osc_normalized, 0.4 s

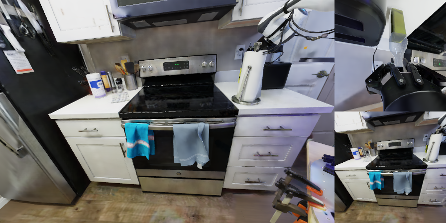R 569 -612 256, 68 -40 -62, 50 86 -1, 37. Camera 302 570 343, 64 -62 -45, -72 -69 -8

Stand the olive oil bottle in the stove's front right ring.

[-0.174, 0.277, 0.324, 0.001, 0.010, 0.035, 1.00]
